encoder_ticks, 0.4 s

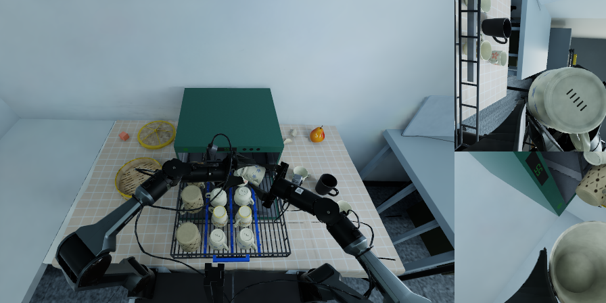R joints 28 56 -48 60 25 77, 256 -85 334, 63 73 -28, -70 37 -61, 65. L joints -36 80 -72 -68 42 -14, 256 -45 357, 23 -92 -30, 7 -29 95, 89. Camera -97 12 897, 62 0 -78, 2 -100 2
2361,2685,1502,2728,2329,2926,65,1637,2954,1228,1274,2523,1884,89

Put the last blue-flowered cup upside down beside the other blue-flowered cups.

2361,2685,1502,2728,2329,2926,54,1608,2982,1228,1266,2477,1892,91
